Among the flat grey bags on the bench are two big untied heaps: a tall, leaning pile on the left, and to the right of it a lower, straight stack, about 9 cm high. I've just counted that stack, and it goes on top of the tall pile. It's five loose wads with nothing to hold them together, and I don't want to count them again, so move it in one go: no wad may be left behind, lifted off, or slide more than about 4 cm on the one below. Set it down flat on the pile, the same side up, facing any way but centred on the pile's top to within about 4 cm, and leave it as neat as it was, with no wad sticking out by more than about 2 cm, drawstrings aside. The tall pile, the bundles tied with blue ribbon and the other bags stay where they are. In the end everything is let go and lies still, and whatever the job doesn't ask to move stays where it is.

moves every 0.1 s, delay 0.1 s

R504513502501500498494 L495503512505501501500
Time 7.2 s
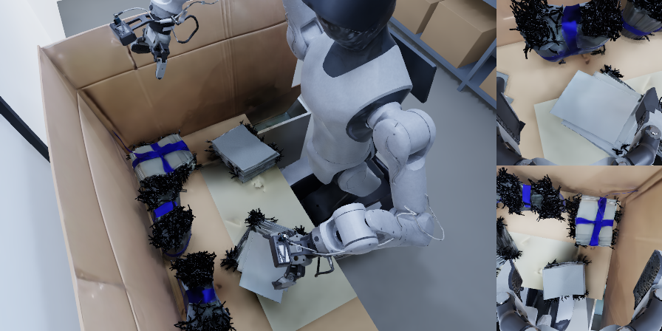C557 R431651429459586469441501581122e524603489 L512709304423561482479502598121e622719337

R508525504503500496494 L491506524509501502500
R511533507504500495491 L489507532511502502500e506497498
R510534508504500495494 L489507535511502502500e509493495
R511535509504500495500 L490511533510503501500
R506522506502501497500 L494507522507503500500
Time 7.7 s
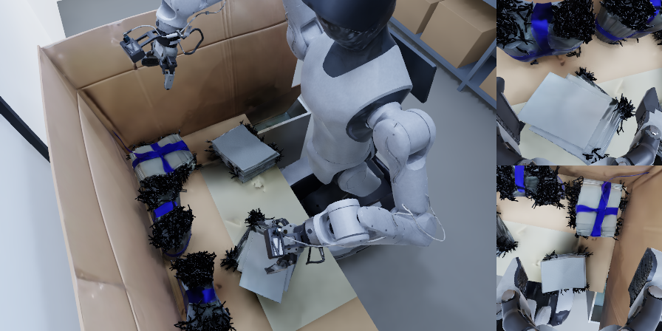C557 R435664431466590473440501580112e524603490 L507712317421561493480485597121e623719338

R507523507502501497495 L494506522507502500500e504497498
R509529509503500496495 L492507529509502501500e504498499
R512535511504500495500 L493512535510503500500
R506522507502500497500 L496508522507502500500
R507522508502500497494 L496506523507502500500
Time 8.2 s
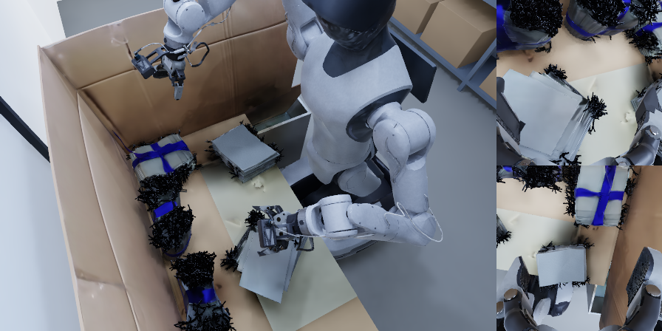C557 R440677435471593477440501580107e523603491 L504717330420560505484470594121e623720339

R509528511503500496494 L494508529509502500500e501502504
R512535513504500495500 L493510536510503500500e500503505
R507522509502500497500 L497508522505502500500
R507522510502500496494 L497508523506502500500
R508527512503500496494 L497510530508503499500
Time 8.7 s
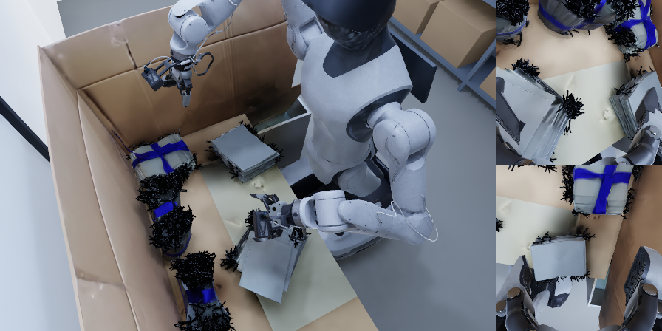C557 R444689439477596481440501580101e522604491 L501721343420558515487458590121e623722342

R511535514504500495500 L496512536510504499500
R508522509503500497500 L497507523506502499500
R508521511503501497495 L499508523506502499500
R508527514503501496495 L498509529507502499500
R511534517503500495500 L498512536509503498500
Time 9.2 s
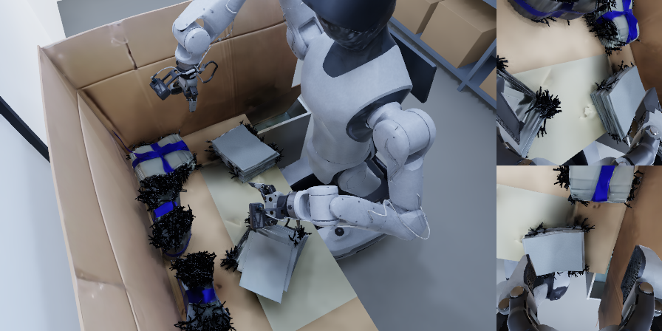C557 R448701444483598486440501580094e519606491 L500726357422557526489447584121e622725347

R507522511502500497500 L499508523505502499500
R508521511502500496494 L500508522505502498500
R509526514503500496494 L500511529507502497500
R512533518504500495500 L500513536508503497500
R508521512502500497500 L500509522505502499500
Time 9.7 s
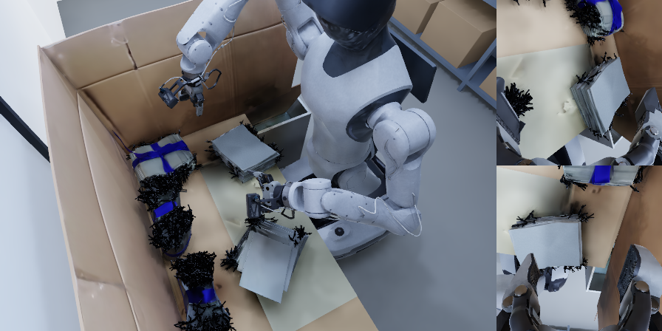C557 R453714451490599491440501580087e516608491 L499731372425556536490438577121e621728352

R508520512502500497495 L501509521505502498500
R509526516503500496495 L501512528507502497500
R513532520504500495500 L501514535508503496500
R508521513502500497500 L501510522505502497500
R508520512502500497500 L502509522504501498500
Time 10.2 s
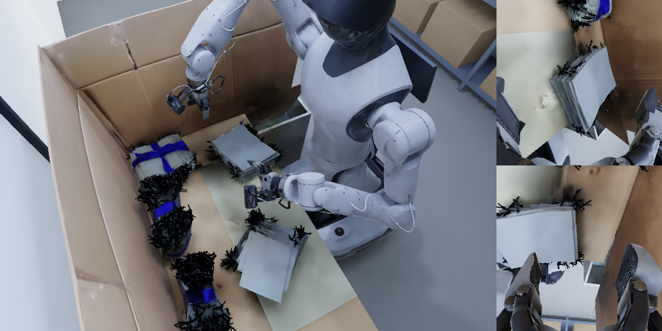C557 R457726458495600495440501580083e511611491 L500736386429555545490430571121e620731358

R509525516502500496500 L502512528506501497500
R513531521503500495500 L504515536507503495500
R508520514502500497500 L502510522504502497500
R509520514502500497500 L503509522504501497500
R509525517503500496500 L504513528506501496500
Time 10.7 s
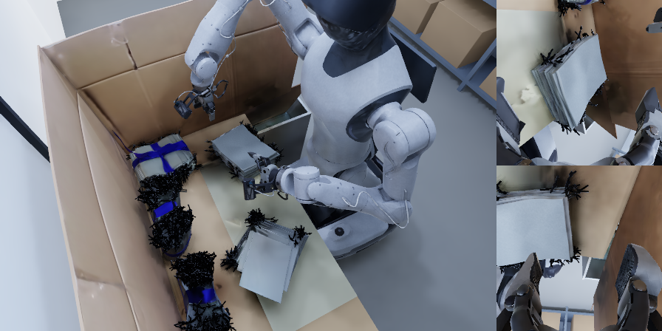C557 R461737465500600499440501580083e507615491 L501741398433554551488425565121e620732363

R513530522503501495500 L505515536507503495500
R508519514502500497500 L503510522504502497500
R509519515502500496500 L504509521504501497500
R509524518502500496500 L505513528505501496500
R511527522503500496500 L506515533506502495500
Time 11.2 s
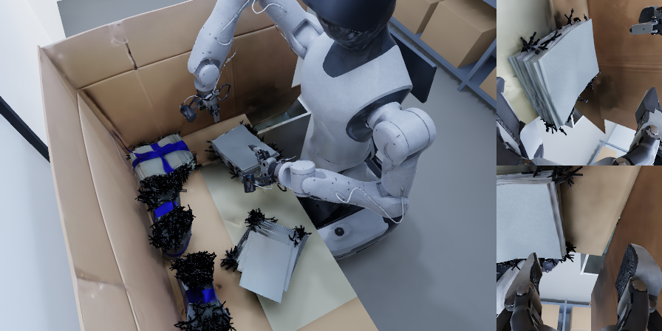C557 R465748473507600503440502580083e502619490 L503747412438554557485420558121e621733369

R508519515502500497500 L504510522504501496500
R506515512502500498500 L504508517503501497500
R505514512502500498500 L504508517502501497500
R505514512 L504508517502501497500
R504511510501501498500 L503506514502500498500
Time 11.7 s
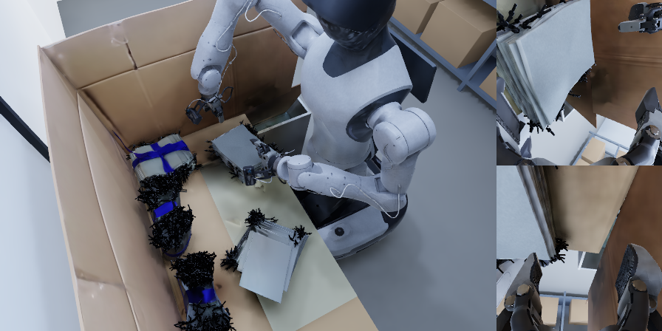C557 R469757480511599506440501580083e498624490 L505752423443554562480418553121e621734374

R504509508 L502506510502500498500
R503507507 L502505509
R502506506 L502504507501500498500
R502505505501500499500 L502503507
R503505504 L501503506501501499500
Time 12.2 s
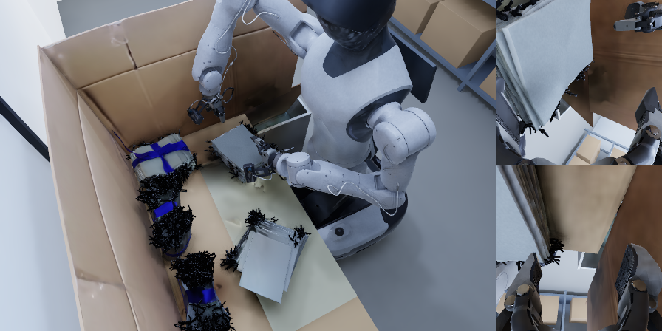C557 R470760483513599507441502581083e496627491 L506754427444554563478417551121e621734377

R502505504 L501503506
R501505505501499499500 L502503506501500499500
R501504504 L501501504
R501502502 L501501502
hold
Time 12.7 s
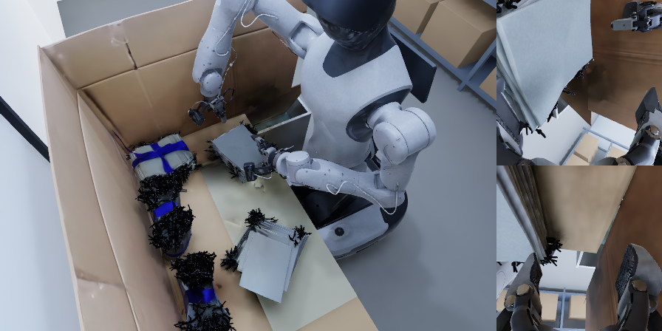C557 R471762484514599508440502580083e494629491 L507755429445554564477417550121e621734378

hold
hold
R498515504500500500521 L502515501
R497529507501500501521 L504529500
R498534508501500501514 L507535500
R500535503 L504535499
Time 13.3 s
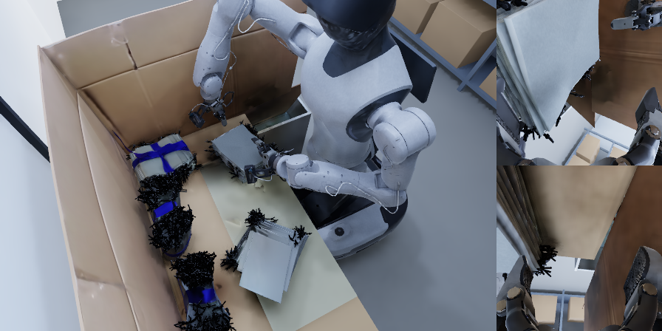C557 R470769486513599509440500580102e492634490 L507762430445553564478416550121e623734378

R500536501 L502536500
R502535500 L501534500
R501530500 L500527501
R501525500 L499521501
R500520500 L498517500
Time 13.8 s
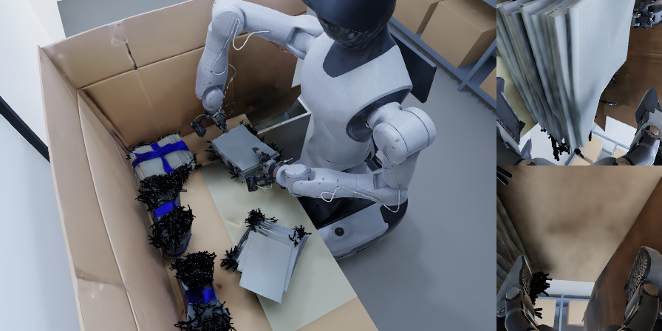C557 R470785487512599509440500580103e486647488 L508778430445554564477417550121e624734379

R501516500 L498513500
R500511499 L498509500
R500509499 L498507501
R499508499 L498506501
R499508499 L498505501
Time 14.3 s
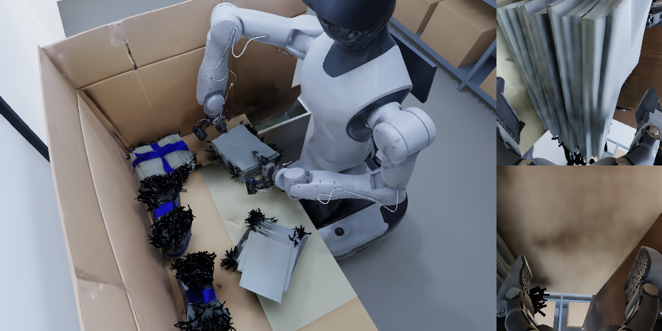C557 R470792487513599509440500580103e484653487 L508784431445554564477417550121e622734380

R499507499 L498505501
R500505499 L498503501
R500504499 L499504501
R499504499 L498504501
R499504499 L499504501
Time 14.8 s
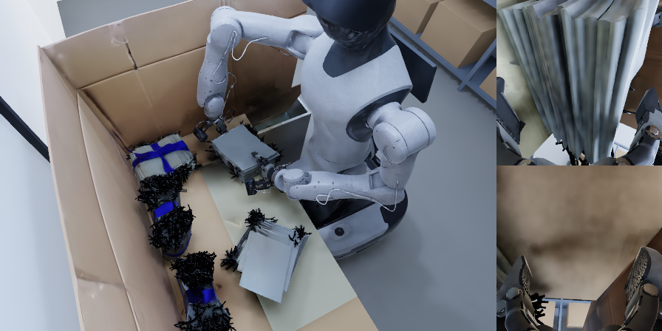C557 R470795487513599510440500580103e484656487 L507786431445554564477417550121e622734380

R499502499 L500502500
L501502500
L501502500
L501502500
L501502500
L500502500
L500502500
L501502499
L501502499
L501502499
R500501500 L501502499
R500503500 L501502499
R501503500 L501502499
R501503500 L501502499
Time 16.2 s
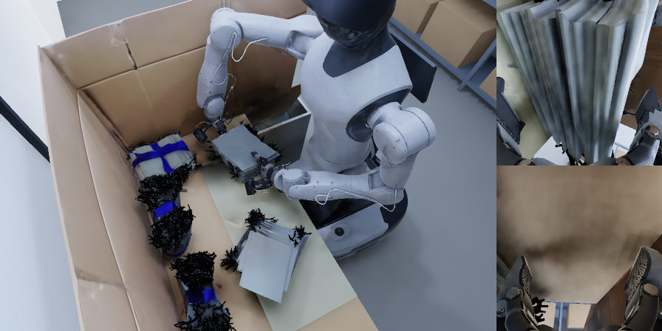C557 R470796487512599509440500580103e484657486 L507786431445553564478416550121e621734380

R500503500 L501502499
R500504500 L501502499
R500504500 L501502499
R500500500 L501502499
L501502499
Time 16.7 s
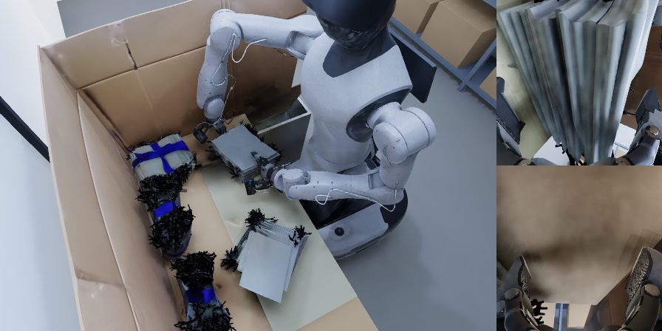C557 R470797487513599510440500580106e483658486 L507786431445553564478416550121e621734380

R500499500 L501502499
R500498501 L501502499
L501502499
L501502499
L501502499
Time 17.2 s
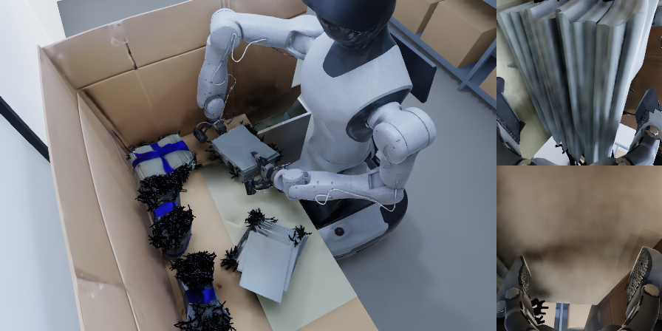C557 R470796487512599509440500580105e484658487 L507786431445553564478416550121e621734380

L501502499
L501502499
L501502499
L501502499
R504501495498500498500 L501500499
R509502489495500496500 L501497499
R511503486494501496500 L501497499
R510503487494501496500 L500497500
R512503485494501497500 L500497501
R515504482495500498500 L500497501
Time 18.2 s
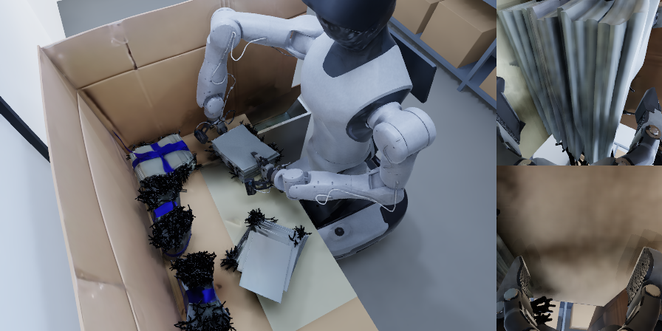C557 R472796484516599503441507580108e483658488 L507786431445554564477417550121e621734380

R517504479495500498500
R519503477494500497495 L499499501
R500500500500500500500 L500500500
R500500500
R500501500
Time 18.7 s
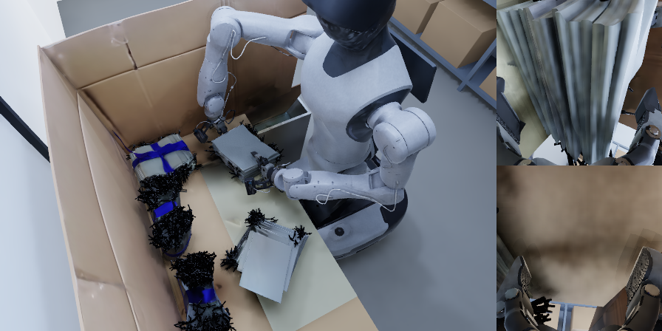C557 R471796484515599503441506581105e484657489 L507786431445554564477417550121e621734380

hold
R499501502
hold
hold
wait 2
R503501500498497504516
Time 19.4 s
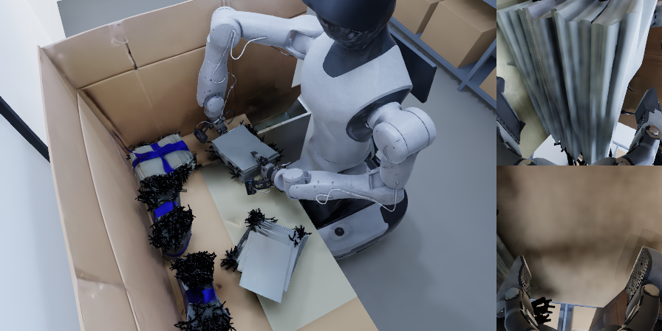C557 R471796485515599503441507581105e483657489 L507786431445554564477417550121e621734380

R505501500497494508516
R506500497495493508510
R503500491493492508500
R504500488492492509500
R506500487491492509500
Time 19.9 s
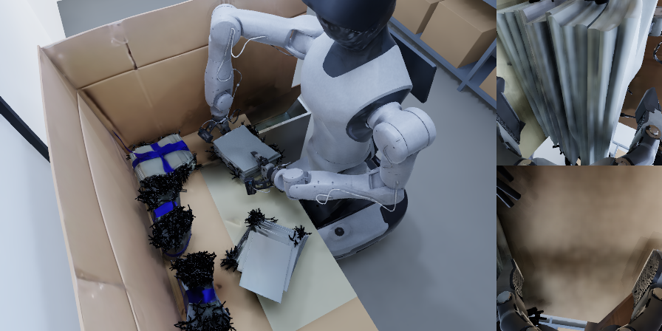C557 R472797482501600494431504572119e484656490 L507786431445554564477417550121e621734380

R508499487492494508500
R508499487493495508500
R509499488495497504500 L499498500
R511500490496499500500 L499497500
R510500489496499500500 L499495501
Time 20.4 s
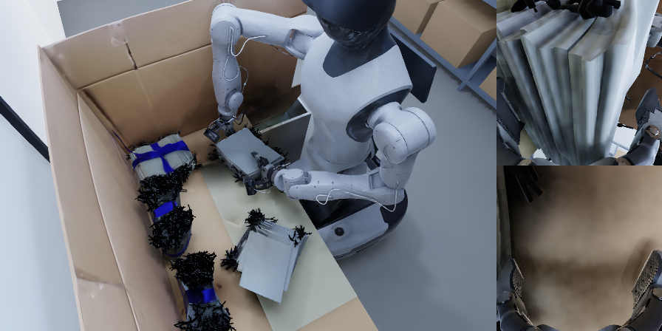C557 R473797477488598483424502566119e484656492 L507786431445554564476417550121e621734380

R509500490 L499495502
R509500489 L498494502
R510500488498499498500 L498493502
R511499486497499497500 L498493503
R512499486497499497500 L497492504
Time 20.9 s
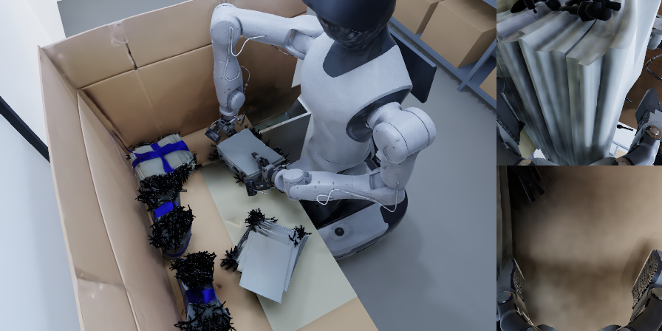C557 R474797476487597482424502565118e484657492 L508786430446555563476418551121e622734380

R512499485497499497500 L497491504
R512499485497499497500 L497491504
R511499486497499498500 L496491505
R510499487497499498500 L496490506
R510499487497499498500 L496490506
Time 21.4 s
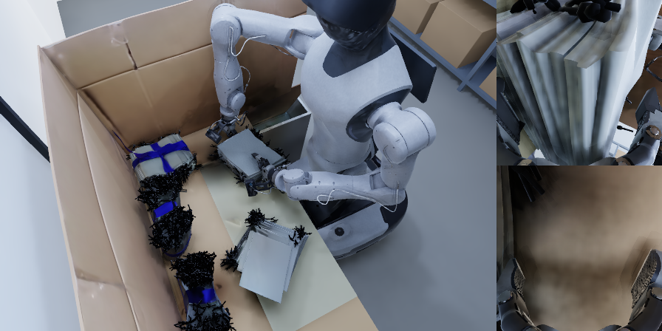C557 R475797475487597482425502566117e484657492 L508786429446556563475418551121e622734380

R510500487497499497500 L496490506
R510500487497499497500 L496490506
R510499487497499498500 L496490506
R510499487497499498500 L496490506
R510499487497498498500 L496490506
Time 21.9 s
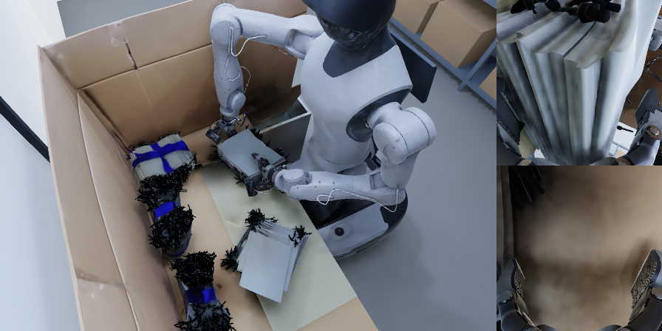C557 R475797475487597482425502566117e484656492 L508786429446556563475418551121e622734380

R510499487497498497500 L496490506
R510500487497499497500 L496490506
R511496486497499497500 L496487505
R511492486497499498500 L497483505
R512485484497498498500 L498477503502500502500
R513482483497498498500 L499472502502500502500
R512487485497499498500 L497477503502501503500
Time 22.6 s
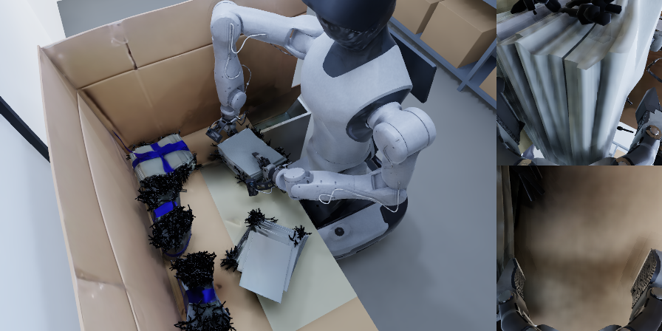C557 R476793474487597481424503565117e484654492 L509783428447557563474418552121e623734379

R511495488497499497500 L496485506502501504500
R511499489498499497500 L496489507502501503500
R510499489497499497500 L496489507502500503500
R510499488497499498500 L496489507502500503500
R510499488497498498500 L496489507502501503500
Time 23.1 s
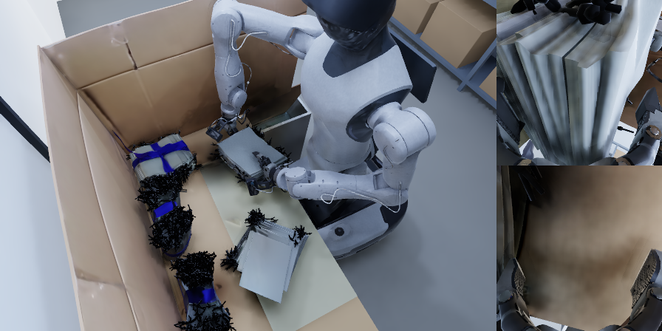C557 R476791473487597482425502566117e485651492 L509781428446557562474418552121e624733379

R510499488497498497500 L495488507502501503500
R510499488497499497500 L495488507502501503500
R509499488497499498500 L495488507502501503500
R510485487497499498500 L495474506502501503500
R510471486497499498500 L495460505502501503500
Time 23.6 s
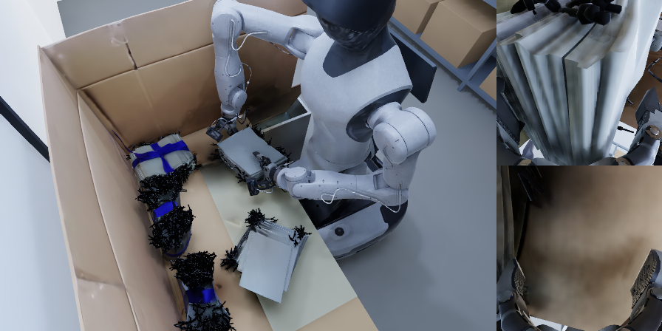C557 R476791473487597482425503566117e485650492 L510781428446557562474418552121e624733379

R509456478497498498500 L495445496502501504500
R511448470497498497500 L497438488502501504500
R511451456497498498500 L498441474502500504500
R512457446496497499500 L499448465502500504500
R513469445496496499500 L500463465501499504500
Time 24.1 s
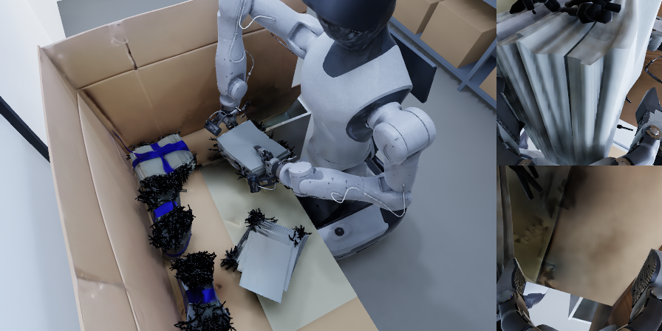C557 R477770464488598482426503567116e492633492 L510759419447556563473418551121e625733374

R513479450497496498500 L500472469501499504500
R515484453497496497500 L501477472
R513489464496497498500 L499482484
R512491464497497498500 L499484483501500502500
R514491458497497498500 L502483478502500502500
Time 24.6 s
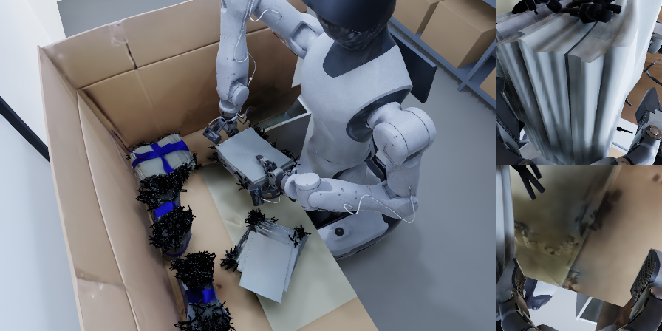C557 R478762448488598482425503566116e496627486 L512751402445556562473418550121e626731367

R513489450497496498500 L501482470501499503500
R513493464497496498500 L500486483501500503500
R513494464497496498500 L500488483501500503500
R515495458497496497500 L502487477502500502500
R515493450497496498500 L502488470501499502500
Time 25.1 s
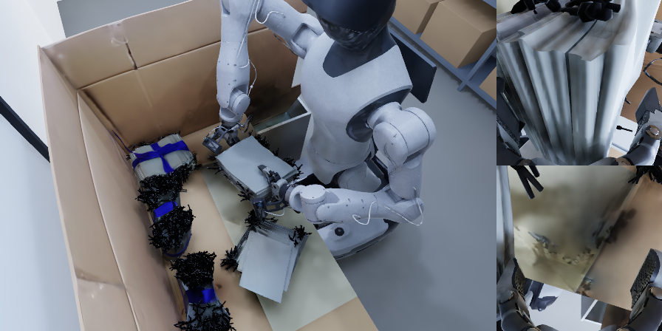C557 R479759434488598482424503565116e497627479 L513748389443556561472418550121e628730362

R514495464497496498500 L500490482e503494484
R514496464497496498500 L500491482501499502500e504492482
R516497458498496497500 L501491476
R516496450497496498500 L501491469501499502500
R515497463497496498500 L500492481
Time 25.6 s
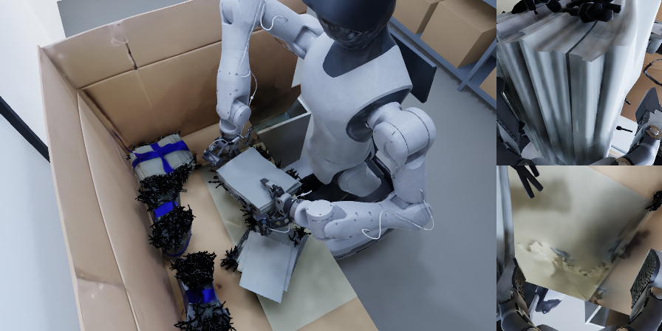C557 R480757418488597481423503563116e498629471 L515746374442556559471418549121e630726354

R515498464497496497500 L500493482501499502500e505491485
R516498458498497497500 L501492477e506488481
R517497451497496498500 L503494469500499502500
R516498464497496498500 L501494481
R517499465498497497500 L500494482
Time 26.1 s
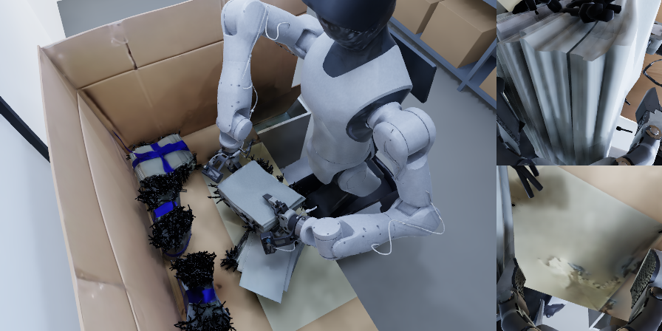C557 R481756403488597480421503562116e499633461 L517745360440556557470418548121e632722347

R517499459498497497500 L501494476502500502500e503488483
R517498451497496498500 L501495468501498502500e504485479
R517499464498497497500 L500496481
R518500465498497497500 L500496481
R517501459498497498500 L501495475
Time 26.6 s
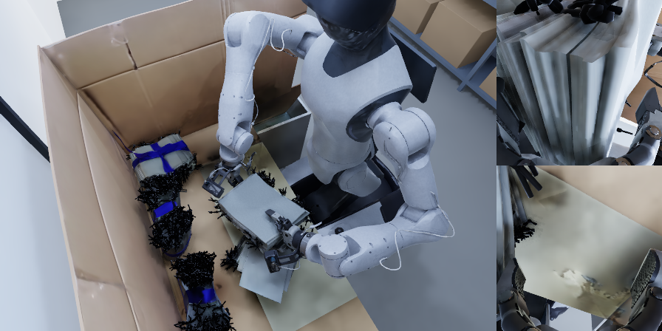C557 R482756389489597480420503560116e501638453 L519746346439555556469418547121e633717341

R519501452497497498500 L501496468501499502500e499486482
R518501466498498497500e499518489 L499495480e502485484
R519502467498498497500e498521490 L499497481
R519503460498498496500 L500498475
R519503453498497497500 L501499468
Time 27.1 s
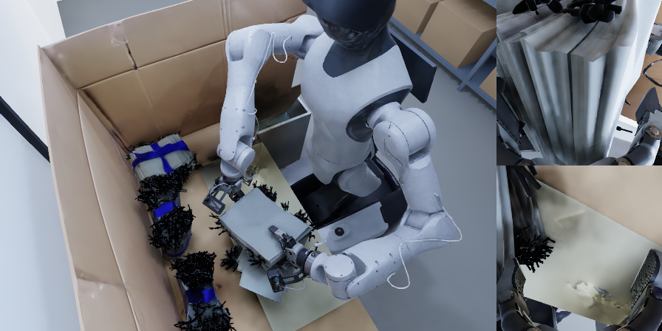C557 R483757375489597480420503560116e503646446 L521747332438555556469417547121e632712334

R518502466498497498500 L499498481e498486485
R518505470498498498500e504522489 L498499484e499484485
R518508471498498497500e505526488 L499502485
R520508470497498496500 L499503483
R518506474498498497500 L497500487
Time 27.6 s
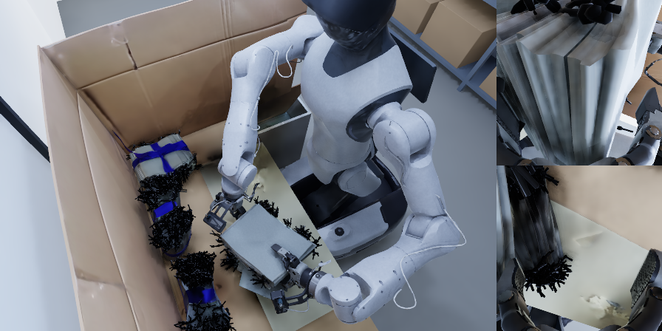C557 R484760361488597480420503560116e506657439 L522749319438555556469418547121e630707328

R517505478499498497500 L497498490e497489490
R517504481499497497500 L496497493e499487489
R517503484499497498500 L496497497
R516505488499497498500e502512497 L496498499
R516506490498498497500e500512499 L495498501
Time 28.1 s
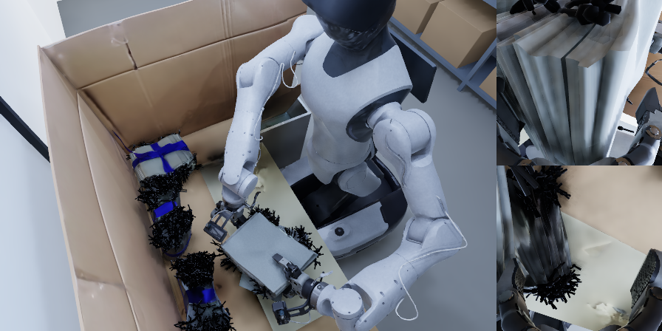C557 R485761355488597480419502559116e510663434 L523751313438556556468418547121e628704325

R517506490498499495500 L495499502e500493495
R515505490499499497500 L495499502e500492494
R517505489499498497500 L496500501
R517505491499497497500 L495499502
R516503492499497498500 L495497504
